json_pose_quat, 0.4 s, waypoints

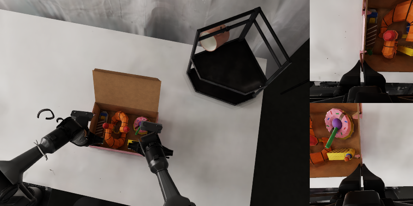R 260 -119 94, -1 -1 -100, 4 -100 0, 5. L 248 136 94, -2 -1 -100, 6 -100 1, 8. Camera 122 -165 1272, 27 6 -96, 21 -98 0
{"right": {"position": [0.260, -0.119, 0.094], "rotation": [0.003, 1.000, 0.021, -0.005], "gripper": 0.005}, "left": {"position": [0.248, 0.136, 0.094], "rotation": [0.006, 0.999, 0.030, -0.009], "gripper": 0.008}}

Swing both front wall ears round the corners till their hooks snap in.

{"right": {"position": [0.259, -0.119, 0.095], "rotation": [0.001, 1.000, 0.025, -0.004], "gripper": 0.000}, "left": {"position": [0.250, 0.135, 0.096], "rotation": [0.007, 1.000, 0.029, -0.003], "gripper": 0.000}}
